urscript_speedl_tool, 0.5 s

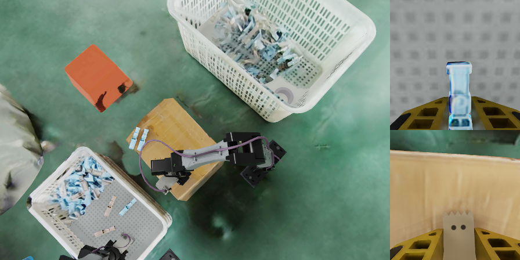R -72 1204 124, -9 99 -12, -74 1 67, 25. L -330 1390 -183, 13 98 13, 77 -2 -64, 18. Camera 1506, 0 97 26, 100 0 0

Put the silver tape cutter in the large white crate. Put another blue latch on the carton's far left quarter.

speedl(in_tool([-0.021, 0.003, -0.231, -0.15, 0.03, 0.87]), a=5) # right
rq_move(255) # right
speedl(in_tool([0.073, 0.004, -0.182, 0.02, -0.01, 0.00]), a=5) # left
rq_move(255) # left
